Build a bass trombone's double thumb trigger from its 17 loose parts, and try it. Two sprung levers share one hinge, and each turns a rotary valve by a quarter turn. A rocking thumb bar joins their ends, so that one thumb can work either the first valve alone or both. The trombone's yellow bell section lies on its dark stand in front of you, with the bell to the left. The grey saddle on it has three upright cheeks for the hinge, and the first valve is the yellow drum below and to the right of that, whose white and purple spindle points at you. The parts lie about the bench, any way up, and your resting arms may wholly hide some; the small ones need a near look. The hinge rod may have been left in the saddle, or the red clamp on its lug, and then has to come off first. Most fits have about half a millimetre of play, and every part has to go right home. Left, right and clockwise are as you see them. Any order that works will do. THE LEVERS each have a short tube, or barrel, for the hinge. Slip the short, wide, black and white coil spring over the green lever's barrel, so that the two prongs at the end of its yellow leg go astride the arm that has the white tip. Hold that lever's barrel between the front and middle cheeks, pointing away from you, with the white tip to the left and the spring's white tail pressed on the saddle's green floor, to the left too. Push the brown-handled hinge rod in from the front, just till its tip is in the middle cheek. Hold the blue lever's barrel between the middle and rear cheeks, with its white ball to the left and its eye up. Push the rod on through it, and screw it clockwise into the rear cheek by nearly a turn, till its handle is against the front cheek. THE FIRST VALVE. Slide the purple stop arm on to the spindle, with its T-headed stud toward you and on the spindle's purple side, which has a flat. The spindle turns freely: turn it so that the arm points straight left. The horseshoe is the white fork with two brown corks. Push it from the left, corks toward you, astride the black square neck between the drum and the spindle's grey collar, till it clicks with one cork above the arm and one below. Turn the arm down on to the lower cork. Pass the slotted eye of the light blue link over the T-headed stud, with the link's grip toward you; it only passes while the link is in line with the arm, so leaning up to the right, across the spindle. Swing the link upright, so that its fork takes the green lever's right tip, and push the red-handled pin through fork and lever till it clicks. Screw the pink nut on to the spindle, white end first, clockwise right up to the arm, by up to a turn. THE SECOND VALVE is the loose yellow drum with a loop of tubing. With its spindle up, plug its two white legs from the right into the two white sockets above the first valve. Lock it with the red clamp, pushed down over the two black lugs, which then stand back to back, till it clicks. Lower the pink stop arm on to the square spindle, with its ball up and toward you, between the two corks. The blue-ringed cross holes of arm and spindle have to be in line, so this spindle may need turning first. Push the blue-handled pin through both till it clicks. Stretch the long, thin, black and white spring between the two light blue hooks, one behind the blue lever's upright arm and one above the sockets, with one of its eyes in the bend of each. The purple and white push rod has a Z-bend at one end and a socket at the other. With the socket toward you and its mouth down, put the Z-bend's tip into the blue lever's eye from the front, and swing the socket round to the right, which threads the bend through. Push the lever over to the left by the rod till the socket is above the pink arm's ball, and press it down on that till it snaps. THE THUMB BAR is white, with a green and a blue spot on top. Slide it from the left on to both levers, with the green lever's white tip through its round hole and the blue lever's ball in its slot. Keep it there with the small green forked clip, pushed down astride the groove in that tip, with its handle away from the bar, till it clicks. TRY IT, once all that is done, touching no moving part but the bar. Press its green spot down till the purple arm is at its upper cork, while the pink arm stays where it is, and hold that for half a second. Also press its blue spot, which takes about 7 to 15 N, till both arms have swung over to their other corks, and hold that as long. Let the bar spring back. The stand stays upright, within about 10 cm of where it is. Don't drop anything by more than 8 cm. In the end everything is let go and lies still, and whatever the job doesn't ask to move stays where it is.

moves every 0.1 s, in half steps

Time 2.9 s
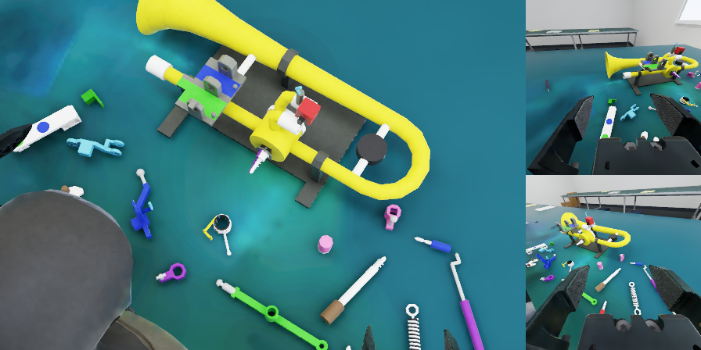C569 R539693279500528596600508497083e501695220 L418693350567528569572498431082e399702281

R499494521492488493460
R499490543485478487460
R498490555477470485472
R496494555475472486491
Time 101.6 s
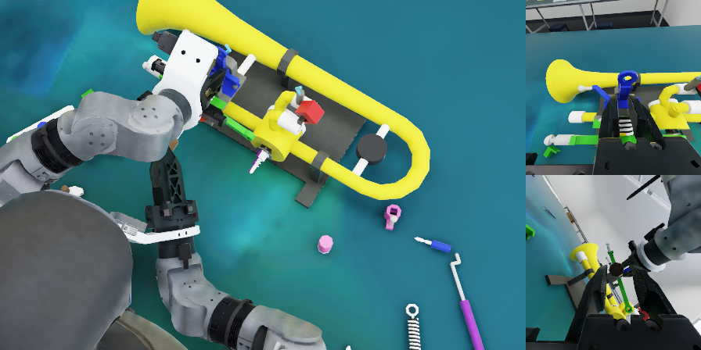C569 R465702338485463592543414472031e507700273 L485697367541550576586505450012e425687321

R502496517
R504498513
R504500509
R504500507
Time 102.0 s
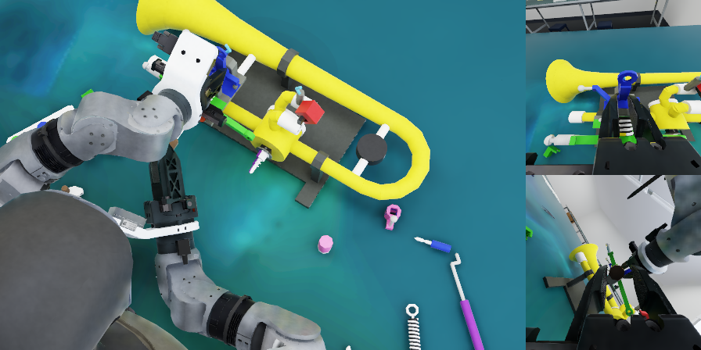C569 R465702339485463592543414472031e507700274 L485697367541550576586505450012e425687321

R504500507497502499469
R504500507497502499469
R504498504498502501482
R504498504500502500482
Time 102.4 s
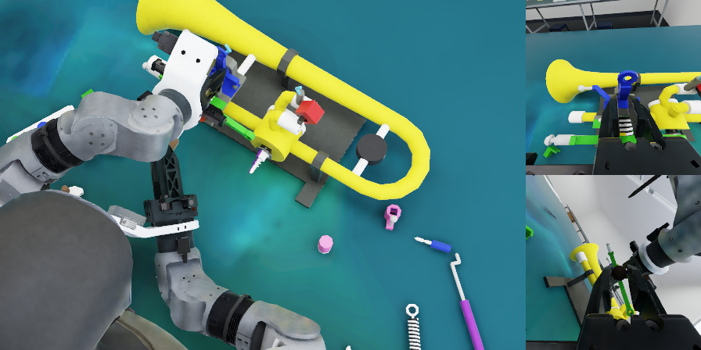C569 R465702339485464592543414473019e507700274 L485697367541550576586505450012e425687321

R504498503500502500482
R504500503
R504500503
R504500503
R504500503
R504500503
R504500503
R504500503
R504500503
R502498499
R501496497
R503496501491500487490
R504498504486500476490
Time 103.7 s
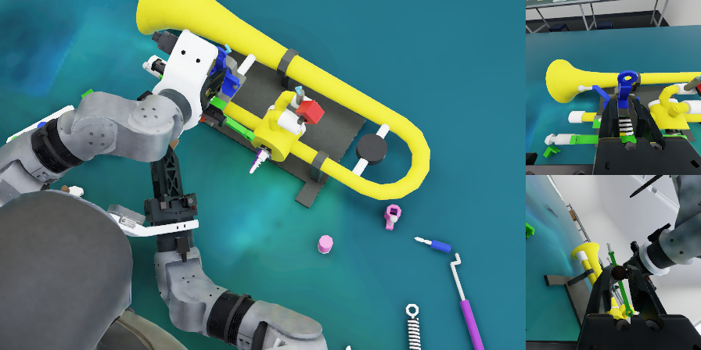C569 R465701339483468593540412476019e508699275 L485697367541550576586505450012e425687321

R503500505481500467490
R504502509479502463490
R507504510481502467490
R508504507484500472490
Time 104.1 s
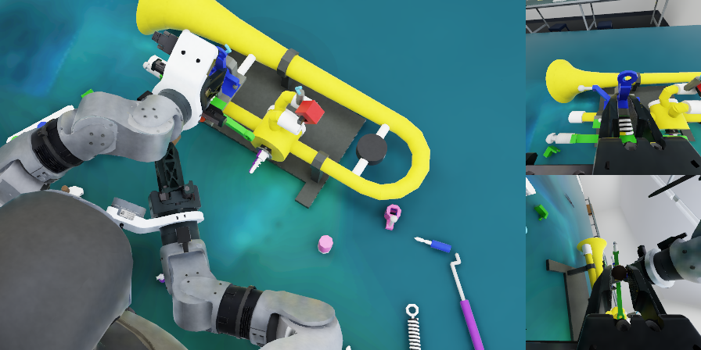C569 R466702341478483596522403488018e511696278 L485697367541550576586505450012e425687321

R507502505491500482490
R507502505496502491490
R509504509
R510504511
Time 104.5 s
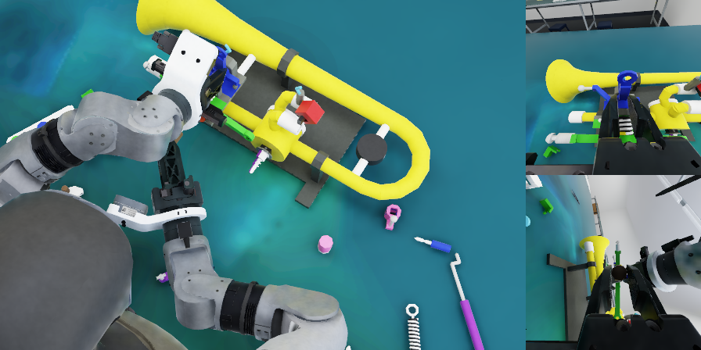C569 R466702342477486596517402490018e512694279 L485697367541550576586505450012e425687321

R513504513
R513502513
R513502513
R515502517
